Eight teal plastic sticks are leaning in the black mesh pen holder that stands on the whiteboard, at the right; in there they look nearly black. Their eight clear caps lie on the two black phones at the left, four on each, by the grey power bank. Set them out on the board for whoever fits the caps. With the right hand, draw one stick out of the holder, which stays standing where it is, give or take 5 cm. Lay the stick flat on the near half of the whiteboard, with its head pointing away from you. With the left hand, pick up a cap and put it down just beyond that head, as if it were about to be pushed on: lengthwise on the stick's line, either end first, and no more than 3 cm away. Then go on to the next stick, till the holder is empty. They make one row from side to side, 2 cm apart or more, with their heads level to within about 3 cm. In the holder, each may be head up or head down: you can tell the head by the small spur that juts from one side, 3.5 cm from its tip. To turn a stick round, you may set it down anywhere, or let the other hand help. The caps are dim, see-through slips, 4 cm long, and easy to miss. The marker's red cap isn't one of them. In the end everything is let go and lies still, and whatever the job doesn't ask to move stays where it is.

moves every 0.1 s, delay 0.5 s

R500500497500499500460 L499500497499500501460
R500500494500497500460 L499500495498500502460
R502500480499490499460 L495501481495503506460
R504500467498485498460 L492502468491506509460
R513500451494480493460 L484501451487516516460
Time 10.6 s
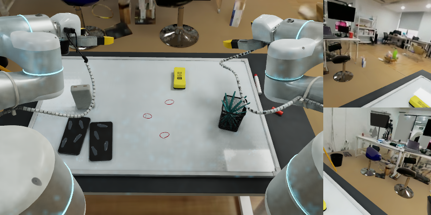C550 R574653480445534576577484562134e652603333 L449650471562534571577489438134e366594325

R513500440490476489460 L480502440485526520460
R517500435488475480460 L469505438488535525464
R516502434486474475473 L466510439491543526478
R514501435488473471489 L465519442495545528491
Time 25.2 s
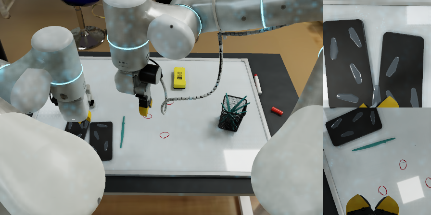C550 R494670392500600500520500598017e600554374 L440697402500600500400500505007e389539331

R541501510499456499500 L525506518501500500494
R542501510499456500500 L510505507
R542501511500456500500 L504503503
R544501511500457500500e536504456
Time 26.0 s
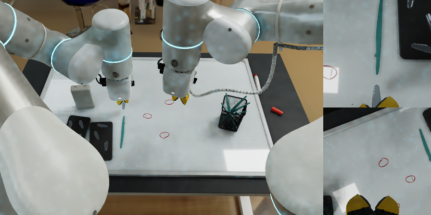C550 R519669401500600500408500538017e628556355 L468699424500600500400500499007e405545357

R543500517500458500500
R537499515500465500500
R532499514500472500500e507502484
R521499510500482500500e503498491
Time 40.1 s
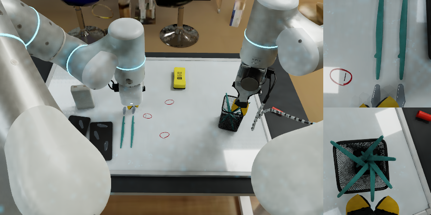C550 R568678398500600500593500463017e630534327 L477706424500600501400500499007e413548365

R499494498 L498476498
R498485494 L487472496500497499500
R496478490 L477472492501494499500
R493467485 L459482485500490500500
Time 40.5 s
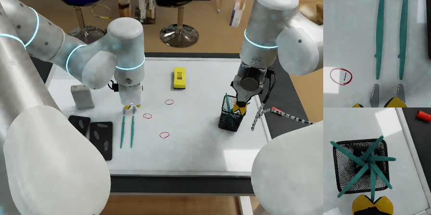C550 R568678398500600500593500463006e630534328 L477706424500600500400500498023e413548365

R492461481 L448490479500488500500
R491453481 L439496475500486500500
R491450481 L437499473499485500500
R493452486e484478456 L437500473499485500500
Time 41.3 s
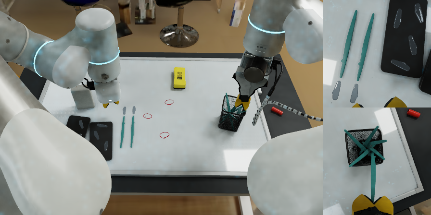C550 R565660389500600498593499462006e627525311 L456694416500600501402500480023e401537347

R500496500 L488500493
L497500497
L499500498
L501500498
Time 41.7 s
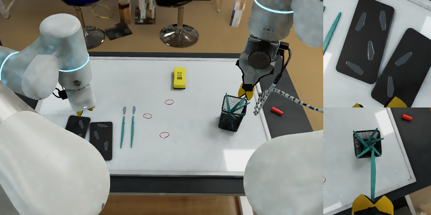C550 R563647386500600500593500462006e623520299 L436694408499600500406500465023e395534336

hold
hold
hold
hold
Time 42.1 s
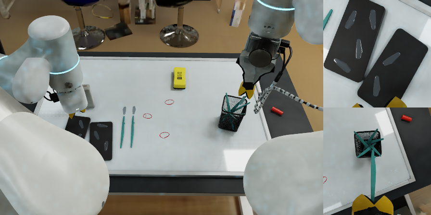C550 R563645386500600500593500462006e623519297 L430694405500600501408500460023e393534332

hold
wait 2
R497500500 L500501500
R495500501 L500502500
R482501505500497500495 L500507500500499500500
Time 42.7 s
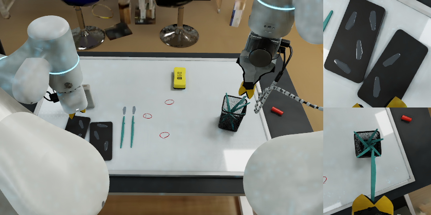C550 R563644386500600500593500463006e622519297 L430694405500600501408500460023e392534331

R470501509500495500495 L500511500
R452501514500492500495 L500517500
R441500518500491500495 L500519500
R434501520500489500495 L499519500
R432501520500489500495e478504562 L499516500
R432507520500489500495e477510565 L499510501
R431511521500489501495 L500506501
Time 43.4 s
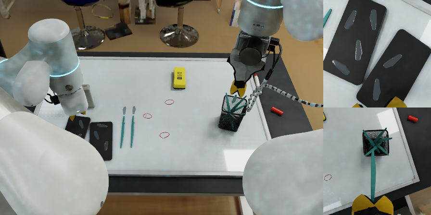C550 R555644387500600500594500466006e620518304 L430697405501600501409501459023e392536333

R430525520500489501495 L500503501
R430535520500490501495
R433547516497490500495e463542578
R436553516495490500495e465554577
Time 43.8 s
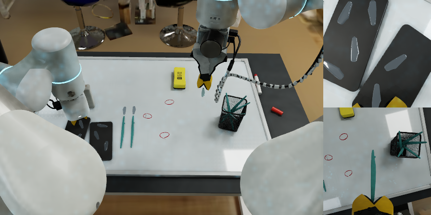C550 R531645394501600500597499478006e611518325 L430703405501600500409501459023e391540338

R444552507493492502495
R458552498491495501495
R477544479494497501495e490539532
R489537466e504530519
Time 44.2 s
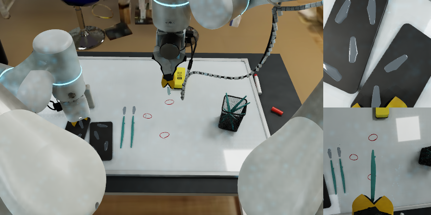C550 R506655402501600500600499491006e596524350 L430704404500600500409501459023e392540339

R496535457
R501540457
R504545463
R504548469e491526516
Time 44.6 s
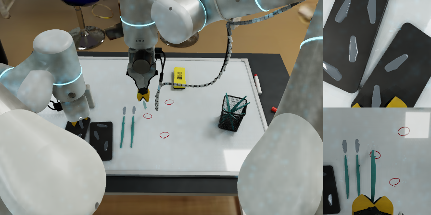C550 R488674403501600492600499500006e585540372 L430704405500600500409500459023e392540339

R504543479e493527516
R502536486
R502523494
R501513497
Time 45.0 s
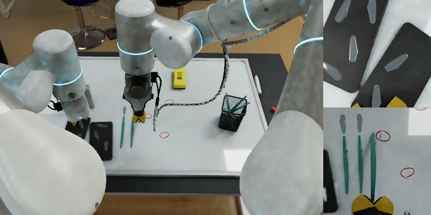C550 R486687390499600491600501501007e585549377 L430704405500600500409500459023e392540339

R500505500
R500503501e502505502
R501502501e503505501
hold
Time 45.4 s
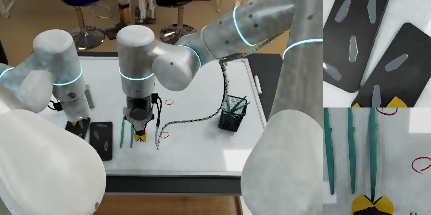C550 R486701383500600490600501502007e582556382 L430704405500600500409500459023e392540339

hold
hold
hold
hold
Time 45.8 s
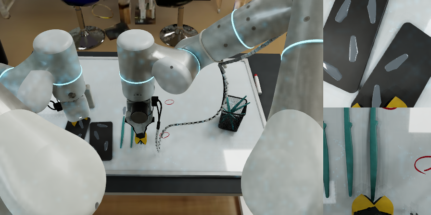C550 R487703383500599490600500502006e581558383 L430704405500600500409500459023e392540339

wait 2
R499500500500500500514 L500500500500500500477
R499499500500500500511 L500499500500500500477
R500497500501500500508 L500499500500500500489
R500496501502500500500 L500499500500500500494
R507486502506497500500 L500496500500500500494
R514477504509495500500 L500493500500500500494
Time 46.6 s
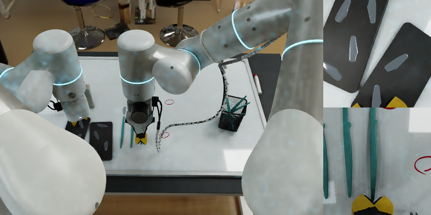C550 R487704383500599490600500501007e581558383 L430704405500600500409500459017e392540339

R529462507506491501500 L503486501
R542454510503486501500 L505481502500501500494
R556450516502485500500 L519485508501504500494
R564450517501484500500 L532492512501506500494
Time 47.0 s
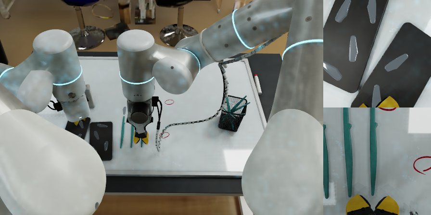C550 R487703383500600492600500502017e583557382 L430704405500600500409500459007e392540339

R566454518501484500500 L551498515500511500494
R567459518501484500500 L563501518499514500494
R566471516501484500500 L570501522500514499494
R566481517501484501500 L571500524500514499494
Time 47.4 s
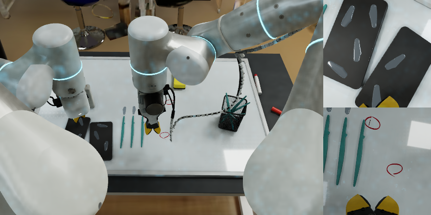C550 R497692386500600499599500517017e592548375 L431700405500600500408500460007e393537337

R567492515500483500500 L570501523500515500494
R567497515500484500500e530501460 L571500524500515499494
R567499515500484500500e526502462 L562501521500512499494
R568499516500485500500 L553500518501510499494
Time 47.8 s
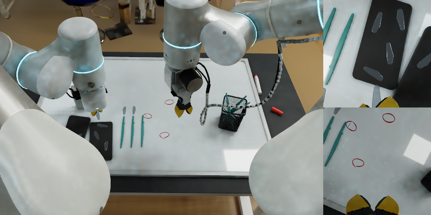C550 R525673393500600500588500548017e616540354 L449698412499600500404500473007e400537346

R567500515500485500500 L534503511501507500494
R565500515500485500500 L521505506500504500494
R554499512500489500500 L507505502
R543499510501492500500e509502478 L502502502
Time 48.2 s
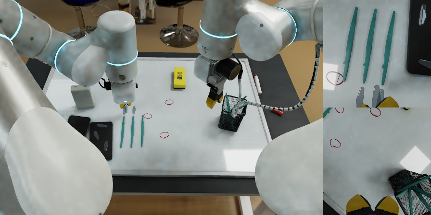C550 R549669399500600500570500572017e630541338 L474698420500600500400500491007e410541358

R526499507501495500500e503498487
R514499502
R505499501
R502499501
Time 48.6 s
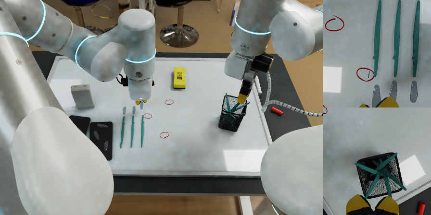C550 R574670405500600499549501587017e639545325 L486699424500600501400500499007e416545364

hold
hold
hold
hold
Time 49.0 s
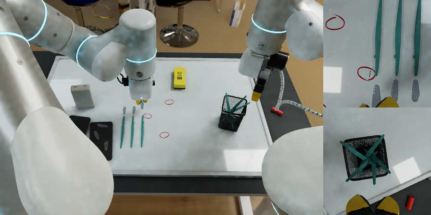C550 R583670407500600500543500590017e642545320 L486699424500600501400500499007e416545365

R498501502500498500500 L501501500
R495503503 L501503500
R492509504500497500500 L501507500
R491515505500496500500 L501512500
R493519502 L500515499
R497520500 L500516499
R499515499 L499511499
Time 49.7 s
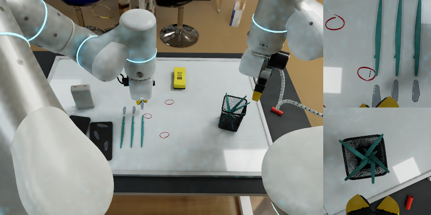C550 R583670408500600500542500591017e642545320 L486699424500600500400500499007e417545365

R499510499 L499507499
R499504500 L500503500
R499502499
hold
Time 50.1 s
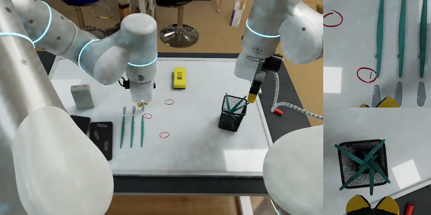C550 R581674409500600501539499592017e641547324 L487702425500600501400500499007e418547367

hold
hold
R499501500500500500483 L500500500500500500517
R499501500500500500483 L500499500500500500517
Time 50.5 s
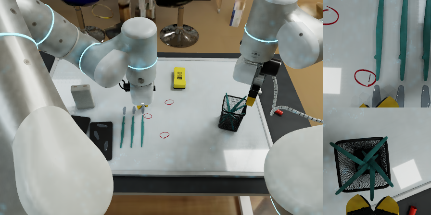C550 R581678409500600500539500592017e642549326 L487706424500600500400500499007e419549369

R499500500500500500494 L500497500500500500513
R500500500500500500495 L500494500
R501497499500500500495 L498484499
R501494499 L496475498
R506485497 L485472493501504499500
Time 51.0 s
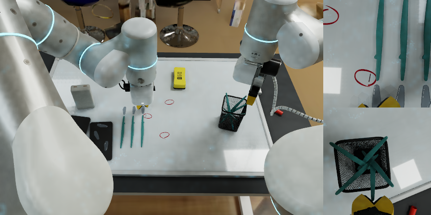C550 R581678409500600500539500592006e642549326 L487706424500600500400500499016e419549369

R511478496 L476472487501506499500
R517467495 L458482476500508500500
R520460494 L447491470500510500500
R521452495 L438497464500510501500
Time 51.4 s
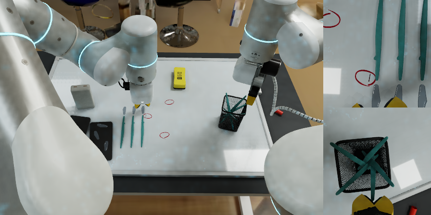C550 R581678409500600500539500592006e642549326 L486703424500600500400500499023e417547366

R521449494 L436499463499510501500
R517452497e489477465 L437498463499510500500
R513457498e488479471 L437498464500510500500
R508471498 L438498464500509500500
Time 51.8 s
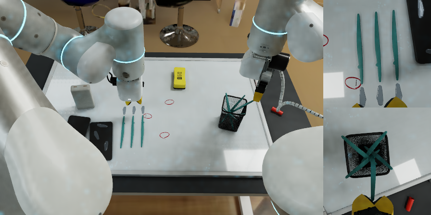C550 R584671407500600499538501592006e642546320 L479695420501600501401501510023e409541357

R503481500 L440499464500509500500
R501491500 L450498471500506500500
R501496500 L459498476500503500500
L476498486500502500500
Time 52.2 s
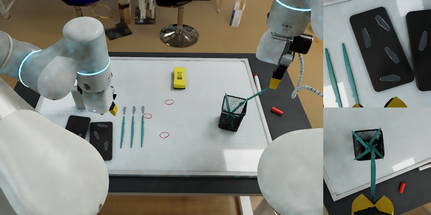C550 R591651404500600499539501592006e640538305 L455694405500600501405500532023e394537338

L487499492
L496499497
L499499498
hold
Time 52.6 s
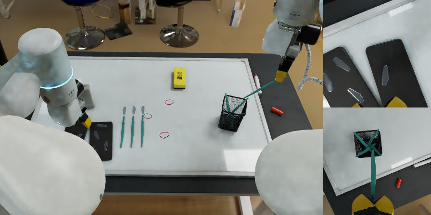C550 R593645404500600500539500592006e638535300 L435694393500600501411500546023e384536319

hold
hold
hold
hold
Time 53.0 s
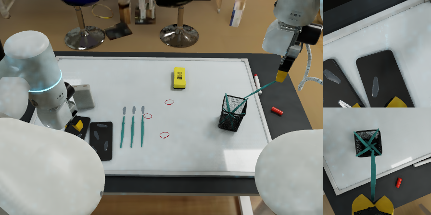C550 R593645404500600500539500592006e638535300 L430694390500600501412500547023e382536313

hold
R497500501500501500495 L501501500500501500500
R494500501500502500495 L501502500
R480500502500506500495 L501507500500502500500
R467500502500511500495 L501512500
R449501503500514500495 L500517500
R438502504500517500495 L499519500
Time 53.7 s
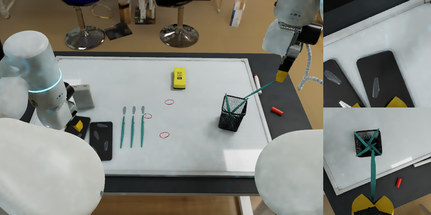C550 R593645404500600500539500592006e638534301 L430694390500600500412500547023e382536313

R431502504499517499495e463476544 L499518500
R429503504499517499495e458475544 L499516500
R430503503500518499495 L499511501
R430504502500519500495 L499506500
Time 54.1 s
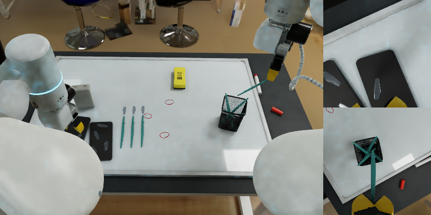C550 R584644404500600500553500585006e634531306 L430697390500600501412500548023e381538315

R430504503499518500495 L499503501
R431505504499518500495
R430515506500519500495e466505546
R430524505501519500495e468513551
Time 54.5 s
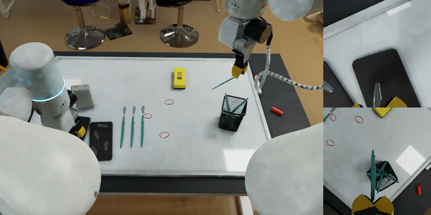C550 R558644406500600500576500565006e621523321 L430703390500600500413500548023e380542319

R429538504499517500495
R431547503497517500495
R444554498493514499495e463535560
R455556495490511499495e475546558
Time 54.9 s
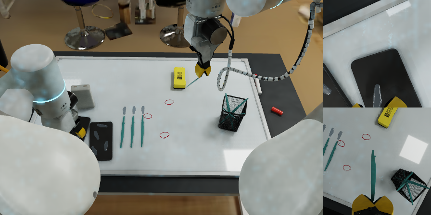C550 R531645407500600500593500537006e604518336 L430704390500600500413500549023e380543320

R470547482493506501495
R484540468497502501495
R497536457e507520514
R501537453e511522514
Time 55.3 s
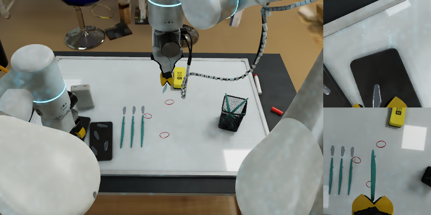C550 R506660408501600498600499509006e589524354 L430704390500600500413500549023e380543320

R499540458
R502545462
R504546470e497530520
R504546476e499535522
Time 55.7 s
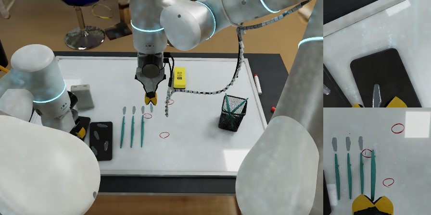C550 R495675403500600492600500501006e583534368 L430704390500600500413500549023e380543320

R500534487
R502526493
R501513498
R501506499e504508503
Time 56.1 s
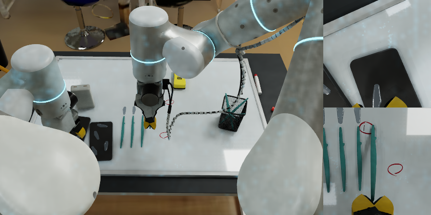C550 R495689389499600492600501501007e584542373 L430704390500600500413500549023e380543320

Re505506502
hold
hold
hold
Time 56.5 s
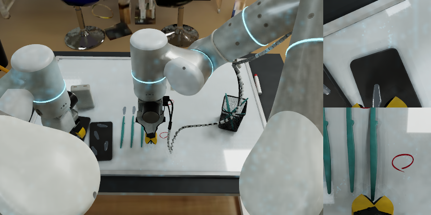C550 R496703382500600490600500502007e583551379 L430704390500600500413500549023e380543320

hold
hold
hold
R500500500500500500514 L500499500500500500477
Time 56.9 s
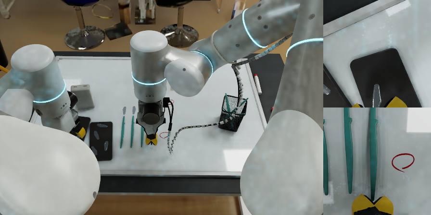C550 R496704382500600490600500502006e584553380 L430704390500600500413500549023e380543320

R500499500500500500511 L500499500500500500477
R500498501501500500508 L500499500500500500489
R500496501e509502498 L500499500500500500494
R507485503505505500500e517490490 L500496500500500500494
R513476506509509500500 L500493500500500500494
R532462511507516500500 L503487501
R543453514503524500500 L505482502500499500494
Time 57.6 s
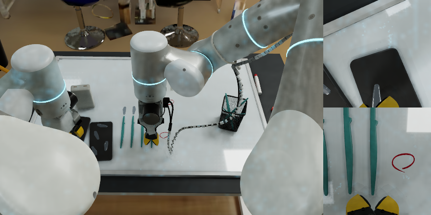C550 R496704382500600490600500501017e584553379 L430704390500600500413500549007e380543320

R559449522502531500500 L518486510500496499494
R567449523502534499500 L530492516500494499494
R571454522501536499500e522448428 L548498523500493500494
R570459522501536500500e498445429 L559500528500491500494
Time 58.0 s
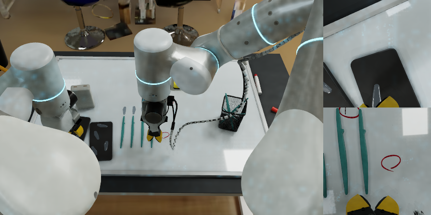C550 R500698384500600497600499491017e590548374 L430702390500600500413500549007e381542320

R572474520501535498500 L567501531500492500494
R570485518500534498500 L568502531500492500494
R558494513499528498500 L569502532500492500494
R549499509500523498500e475482485 L569502532500491500494
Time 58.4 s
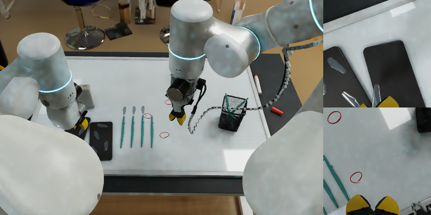C550 R520679391499600499587500450017e605532354 L436698394500600500408500539007e385539324

R529502503500513499500 L569502533500491500494
R517503498499506499500 L569501533500491499494
R505501499 L562501529501492499494
Re487495501 L554501526501494499494
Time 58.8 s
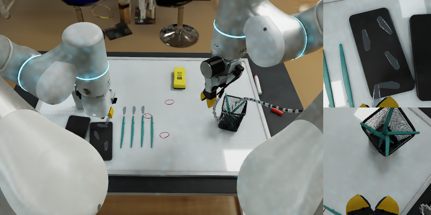C550 R541669400498600500558501419017e602516335 L456697405500600501403500524007e395539341

Re485495501 L536504516500497500494
R501501497 L523506511500498500494
R499501497 L510505504
L504502502
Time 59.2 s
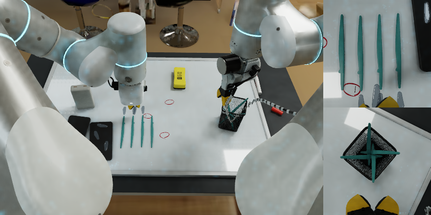C550 R554669402500600500539500408017e596512331 L480697417500600500400500507007e411542359

hold
hold
hold
hold
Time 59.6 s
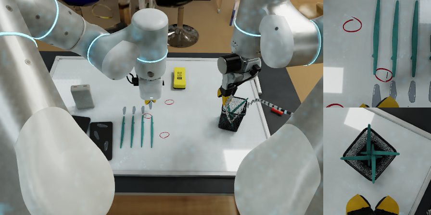C550 R554669403500600500539500408017e592511331 L494698424500600501400500499007e420546368

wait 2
R503501501 L501502499
R506503502 L501503499
R508509503 L501508499
R509515504500502500500 L500512499
R506519501e494507519 L499515498
R504521499e491507521 L499515499
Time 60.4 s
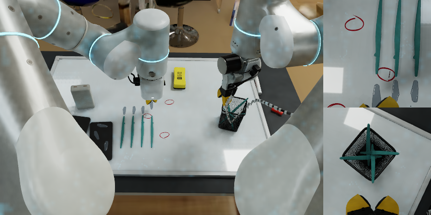C550 R554669402500600500539500408017e592511331 L495699425500600500400500499007e421547368

R502517496 L499511499
R501512495 L499507499
R501505498 L500503500
R501502499
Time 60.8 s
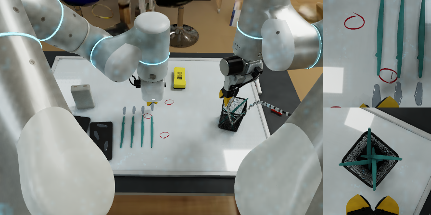C550 R556672404500600500538501408017e593512334 L496701425500600501400500499007e422548370

hold
hold
hold
R500500500500500500483 L499500500500500500517
